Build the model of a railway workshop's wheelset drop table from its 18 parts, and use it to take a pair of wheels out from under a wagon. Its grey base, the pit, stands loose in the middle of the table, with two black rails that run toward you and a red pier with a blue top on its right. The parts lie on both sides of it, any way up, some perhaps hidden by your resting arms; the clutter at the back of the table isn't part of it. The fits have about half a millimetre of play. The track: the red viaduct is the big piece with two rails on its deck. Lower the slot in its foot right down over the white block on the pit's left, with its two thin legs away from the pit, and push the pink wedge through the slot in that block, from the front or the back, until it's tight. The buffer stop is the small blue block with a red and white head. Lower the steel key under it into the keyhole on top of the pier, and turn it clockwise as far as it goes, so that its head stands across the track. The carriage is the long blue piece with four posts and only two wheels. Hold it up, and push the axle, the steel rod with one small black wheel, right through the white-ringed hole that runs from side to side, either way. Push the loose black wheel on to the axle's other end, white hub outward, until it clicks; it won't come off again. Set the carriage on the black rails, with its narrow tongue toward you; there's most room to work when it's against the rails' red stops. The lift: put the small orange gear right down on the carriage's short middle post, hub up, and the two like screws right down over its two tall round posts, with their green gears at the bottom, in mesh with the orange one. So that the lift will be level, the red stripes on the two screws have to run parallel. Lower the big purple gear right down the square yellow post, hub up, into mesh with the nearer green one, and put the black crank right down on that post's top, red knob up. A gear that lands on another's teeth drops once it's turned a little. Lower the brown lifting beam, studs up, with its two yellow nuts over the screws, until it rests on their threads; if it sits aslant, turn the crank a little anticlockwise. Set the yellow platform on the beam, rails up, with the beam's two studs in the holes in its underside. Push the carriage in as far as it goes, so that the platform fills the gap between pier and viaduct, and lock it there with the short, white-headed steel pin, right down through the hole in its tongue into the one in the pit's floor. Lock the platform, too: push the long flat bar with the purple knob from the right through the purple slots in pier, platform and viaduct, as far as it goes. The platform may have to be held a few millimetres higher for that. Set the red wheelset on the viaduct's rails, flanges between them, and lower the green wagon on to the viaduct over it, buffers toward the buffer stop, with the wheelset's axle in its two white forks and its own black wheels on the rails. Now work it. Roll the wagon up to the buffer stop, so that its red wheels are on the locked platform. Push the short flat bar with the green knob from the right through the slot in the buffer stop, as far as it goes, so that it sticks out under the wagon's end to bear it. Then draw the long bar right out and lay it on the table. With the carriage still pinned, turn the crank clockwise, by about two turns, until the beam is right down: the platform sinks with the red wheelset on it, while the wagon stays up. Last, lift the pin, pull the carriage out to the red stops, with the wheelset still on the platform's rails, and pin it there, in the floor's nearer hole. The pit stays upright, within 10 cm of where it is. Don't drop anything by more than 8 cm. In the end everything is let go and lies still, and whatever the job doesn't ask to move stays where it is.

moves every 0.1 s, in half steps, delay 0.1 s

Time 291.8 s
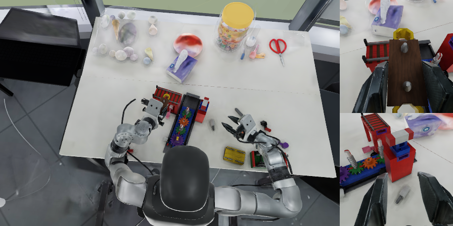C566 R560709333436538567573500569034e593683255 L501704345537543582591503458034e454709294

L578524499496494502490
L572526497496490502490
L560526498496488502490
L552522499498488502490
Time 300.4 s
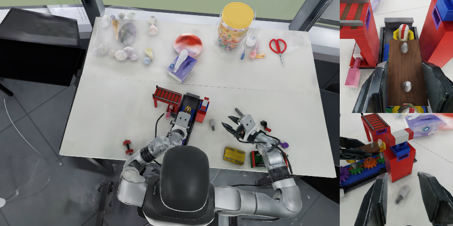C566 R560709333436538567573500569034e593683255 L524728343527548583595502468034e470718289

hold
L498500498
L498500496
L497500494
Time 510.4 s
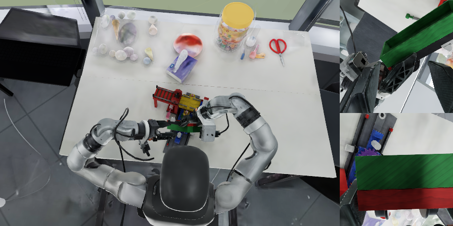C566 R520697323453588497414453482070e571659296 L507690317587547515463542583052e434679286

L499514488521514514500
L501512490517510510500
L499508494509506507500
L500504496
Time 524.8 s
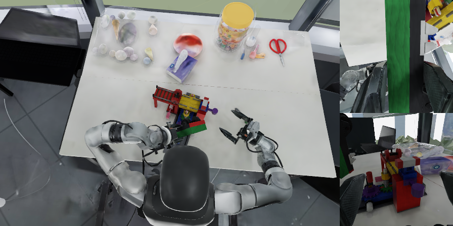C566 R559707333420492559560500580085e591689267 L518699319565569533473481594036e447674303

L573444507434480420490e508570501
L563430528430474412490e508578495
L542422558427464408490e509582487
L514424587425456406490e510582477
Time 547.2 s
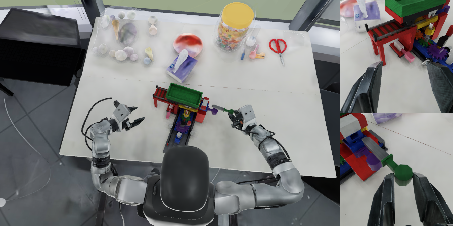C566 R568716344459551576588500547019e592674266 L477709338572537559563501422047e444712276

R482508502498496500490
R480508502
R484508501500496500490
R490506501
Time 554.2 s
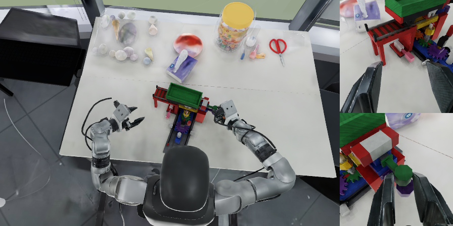C566 R552717349458552575587500549019e590679274 L477709338572537559563501422047e444712276

R490498503
R492498501
R494498501
R496498500
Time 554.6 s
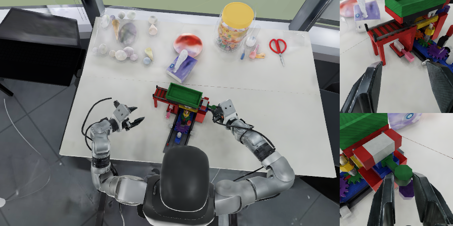C566 R551717349459552575587500549019e590680275 L477709338572537559563501422047e444712276

R496498500
R496498500
R496498500
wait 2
R498498500502498502514
R498498500502500502513
R502498496500500500509
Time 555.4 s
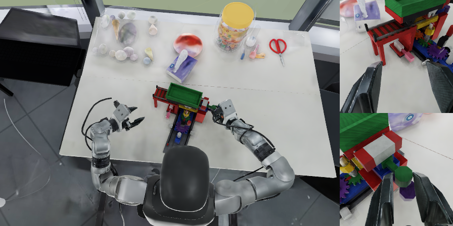C566 R550716349458550575587500549026e590680275 L477709338572537559563501422047e444712276

R509500489
R514496483
R516494480
R512494481
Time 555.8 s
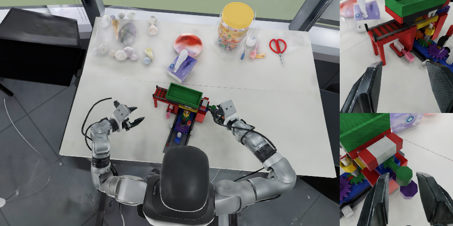C566 R551715348458551575587499549031e591678274 L477709338572537559563501422047e444712276

R510494483
R511494485
R511496485
R511494485
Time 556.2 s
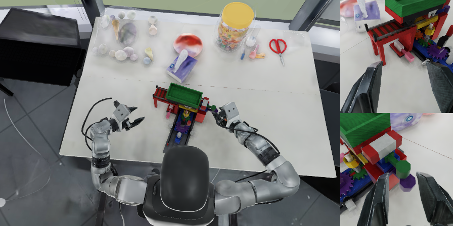C566 R553713345458550575587500549031e592676271 L477709338572537559563501422047e444712276

R509498487
R505500493
R506504497
R508504497
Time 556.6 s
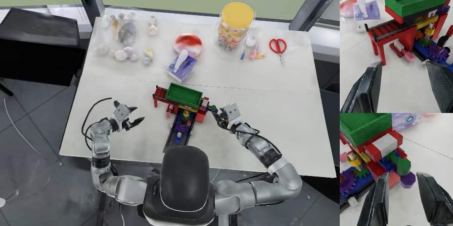C566 R553712344457550575587500549031e592675269 L477709338572537559563501422047e444712276

R508504497
R508504499
R504504500
R504504500
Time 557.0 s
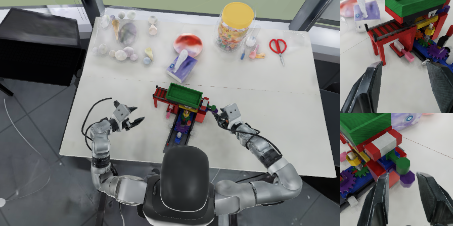C566 R553712343458551575587500549031e592675269 L477709338572537559563501422047e444712276

R502504500
R502500500
hold
hold
R509514491500504500511
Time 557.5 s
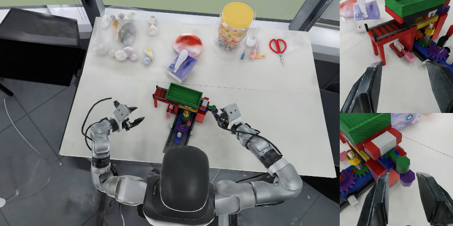C566 R554713343458551575587500549031e592675268 L477709338572537559563501422047e444712276

R519524484500508500511
R520526482502508500506
R515520487504506498500
R511516489
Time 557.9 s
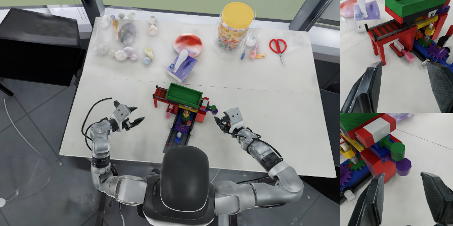C566 R557717341461551576589501545041e592675266 L477709338572537559563501422047e444712276

R502512498
R497510506
R495512511
R497514512500502498500
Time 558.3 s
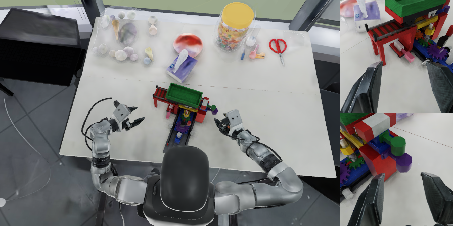C566 R556718340461550577589501545041e592676266 L477709338572537559563501422047e444712276

R499514512
R499508508
R500504504
hold
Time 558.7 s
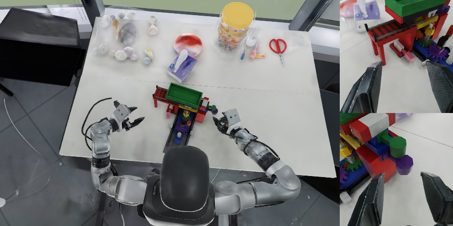C566 R556720342462550578590501544041e592678268 L477709338572537559563501422047e444712276

hold
hold
R495510511
R494516521
R498514518
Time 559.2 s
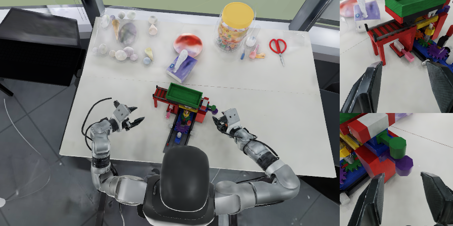C566 R555721343461550577590501544041e592679269 L477709338572537559563501422047e444712276

R499512516
R497510514
R493510515
R495508514
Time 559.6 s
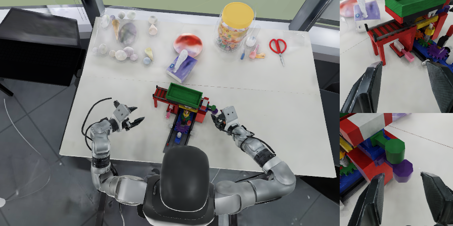C566 R554723346462550578590500544041e591681272 L477709338572537559563501422047e444712276

R497506510
R497506510
R495506512
R495504511
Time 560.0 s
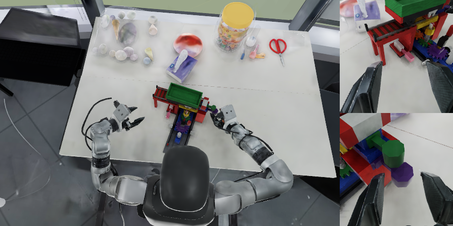C566 R554724348463551578590500543041e590683274 L477709338572537559563501422047e444712276

R501502506
hold
hold
hold
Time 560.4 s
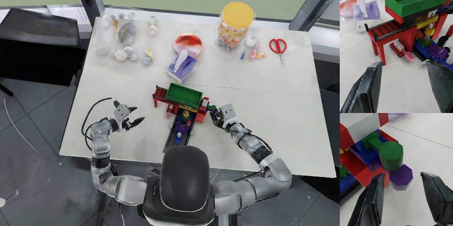C566 R554725349463551578590500543041e590684275 L477709338572537559563501422047e444712276

hold
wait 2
R498498500502500498469
R498498500502500498469
R502498502502502498482
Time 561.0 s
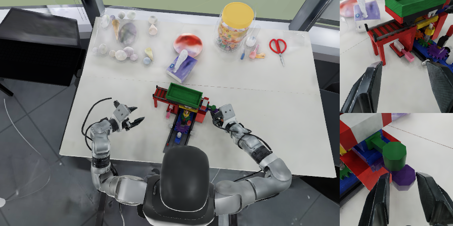C566 R553725349462551577590500544027e590684275 L477709338572537559563501422047e444712276

R504498502502502500486
R504498502502502500486
R504498502500502500486
R504498502
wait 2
R506500501
R508502501
R512502499
R516502497
R516502497
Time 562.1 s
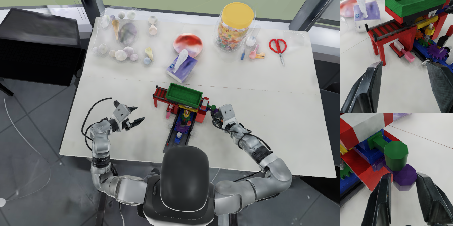C566 R553725349462551577590500544026e590684275 L477709338572537559563501422047e444712276

R518500496
R520502496
R522502496
R522502496
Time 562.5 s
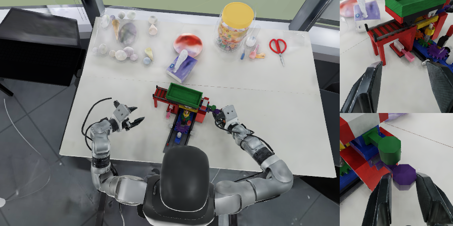C566 R555725348461550577589500545025e591683273 L477709338572537559563501422047e444712276

R522502496
R522502496
R524502496
R526502496
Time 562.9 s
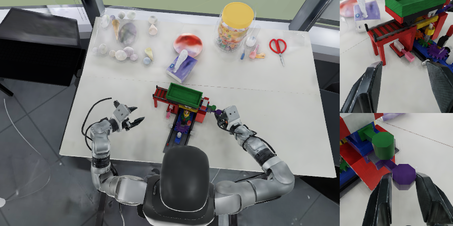C566 R557725347460550577589501545025e591682272 L477709338572537559563501422047e444712276

R526502496
R526502496
R526502496
R526502496
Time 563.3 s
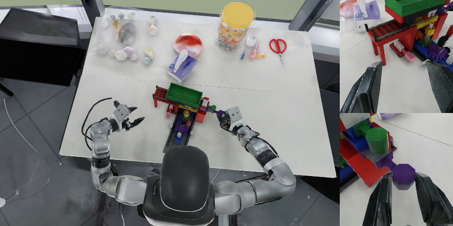C566 R559725346460550577589501546024e591682271 L477709338572537559563501422047e444712276

R528502495
R528502495
R526502496
R526504496
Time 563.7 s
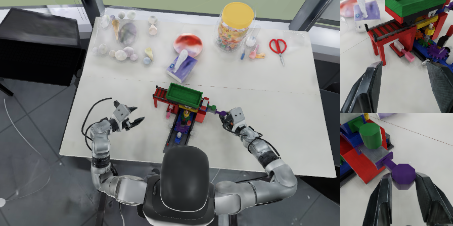C566 R562725345460550577589501546024e592681270 L477709338572537559563501422047e444712276

R528504495
R528502495
R528502495
R528504495
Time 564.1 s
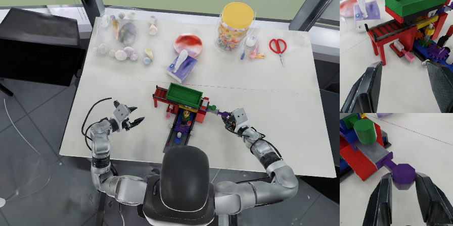C566 R564725345460550577589501546024e592680269 L477709338572537559563501422047e444712276

R528504495
R528504495500504496490
R530502495500504496490
R528504495
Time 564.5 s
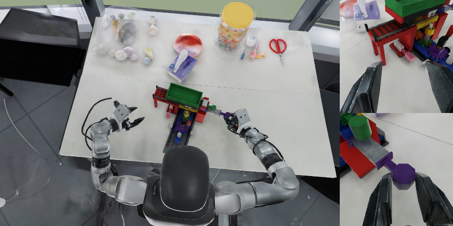C566 R567725344460550577589501546024e592680268 L477709338572537559563501422047e444712276

R530504493
R530504493
R530504493
R528504493
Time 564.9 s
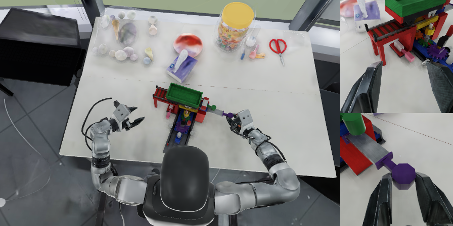C566 R569725343460550577589500546024e592679267 L477709338572537559563501422047e444712276

R530504493
R528504493
R528504493
R528506493
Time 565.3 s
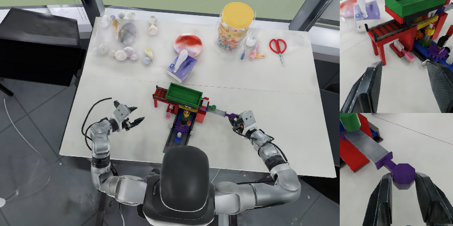C566 R572725342460550577589500546024e592678266 L477709338572537559563501422047e444712276

R528506493
R528504493
R529504491
R527504491
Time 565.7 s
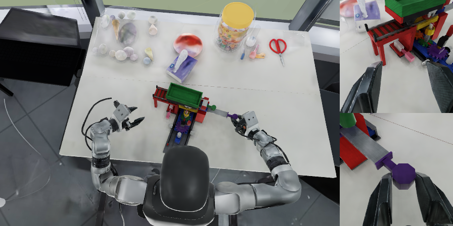C566 R574725342460550577589499546024e593678266 L477709338572537559563501422047e444712276

R527506491
R527506491
R528506493
R527504491
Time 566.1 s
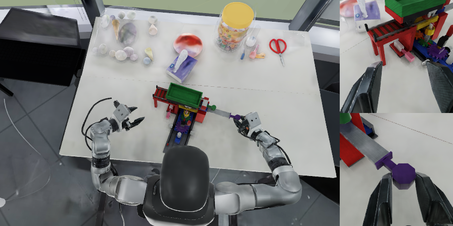C566 R577725341460550577589499546024e593678265 L477709338572537559563501422047e444712276

R529506491
R527506491
R527504491
R527504491
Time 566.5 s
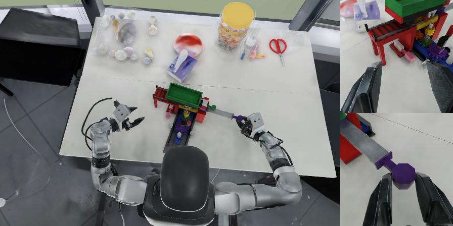C566 R580725340460550577589499546024e593678264 L477709338572537559563501422047e444712276

R525504492
R525504492
R527504491
R527504491
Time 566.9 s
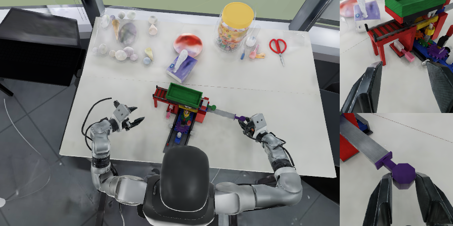C566 R582725339461550577589499546024e593677264 L477709338572537559563501422047e444712276

R527504491
R527504489
R525504490
R525504490
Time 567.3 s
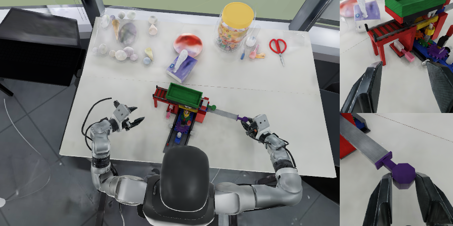C566 R585725339461550577589499546024e593677264 L477709338572537559563501422047e444712276

R525504490
R525504492
R517504492
R512502495
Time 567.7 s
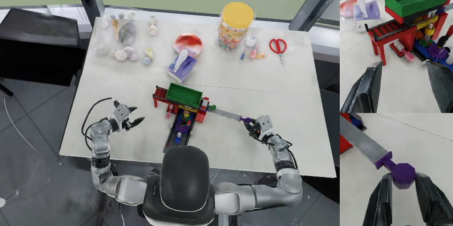C566 R588725338462550578589498545024e593678264 L477709338572537559563501422047e444712276

R503504494
R501504492
R499504492
R499504494
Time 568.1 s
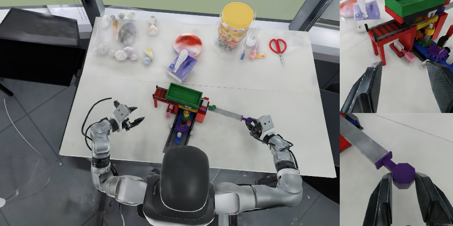C566 R589725338463550578590498543024e593678264 L477709338572537559563501422047e444712276

R499504494
R500504496
R500504498
hold
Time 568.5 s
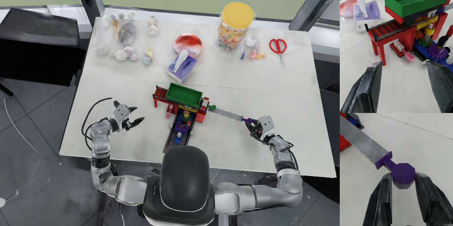C566 R589725337463550578590499544024e593677263 L477709338572537559563501422047e444712276

hold
hold
hold
R509514507500508498490
R519528512500516498490
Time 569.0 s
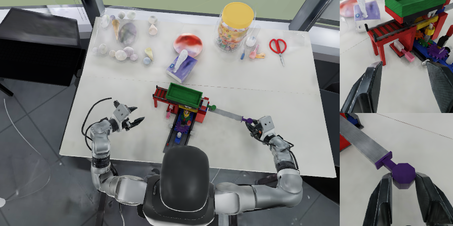C566 R589726337463551578590499543024e593678264 L477709338572537559563501422047e444712276

R536546521498526498490
R542552522496528496490
R540546520496526496490
R536536515498520496490
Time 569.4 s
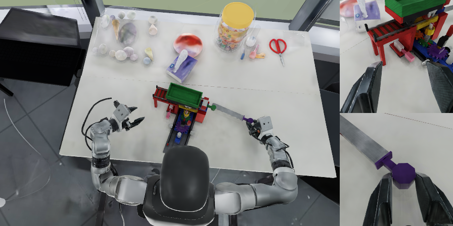C566 R594733341474552581595500531024e592683266 L477709338572537559563501422047e444712276

R527532512500516496490
R521528510500512496490
R517520508500510496490
R515516509500508496490
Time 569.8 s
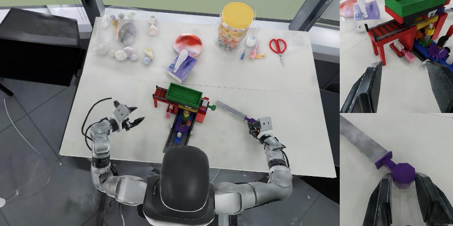C566 R598739342482553583598499521024e591688268 L477709338572537559563501422047e444712276

R509508507
R504510504
R502512502
R498514502
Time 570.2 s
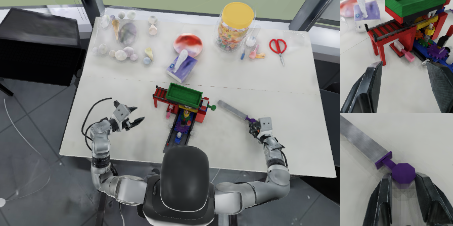C566 R599742343486553584598499518024e590690270 L477709338572537559563501422047e444712276

R500516502
R498510500
R500506500
hold
